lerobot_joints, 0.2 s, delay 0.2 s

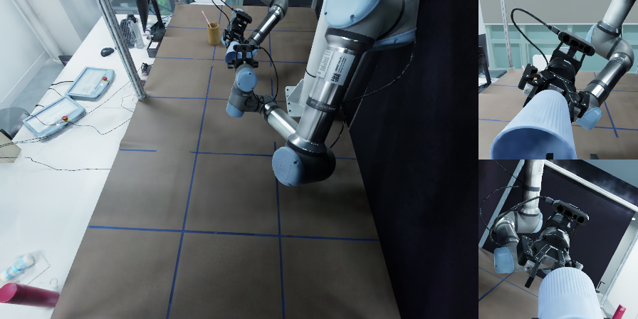R joints 37 -54 75 28 115 -1, 429 -13 323, 2 100 -2, 89 0 45, 62. L joints -38 -111 -100 -178 -118 -19, 393 80 322, 9 -94 -34, -100 -10 0, 36. Camera 372 1118 1010, 2 -57 -82, -100 -3 1
{"right_j1.pos": 36.7, "right_j2.pos": -54.4, "right_j3.pos": 75.2, "right_j4.pos": 27.7, "right_j5.pos": 114.5, "right_j6.pos": -1.1, "right_grip.pos": 71, "left_j1.pos": -38.1, "left_j2.pos": -110.8, "left_j3.pos": -100.1, "left_j4.pos": -178.2, "left_j5.pos": -117.6, "left_j6.pos": -19.0, "left_grip.pos": 42}

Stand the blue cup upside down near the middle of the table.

{"right_j1.pos": 33.5, "right_j2.pos": -56.8, "right_j3.pos": 90.7, "right_j4.pos": -11.7, "right_j5.pos": 114.1, "right_j6.pos": -15.1, "right_grip.pos": 25, "left_j1.pos": -49.0, "left_j2.pos": -104.2, "left_j3.pos": -89.2, "left_j4.pos": -210.9, "left_j5.pos": -123.5, "left_j6.pos": -20.0, "left_grip.pos": 77}
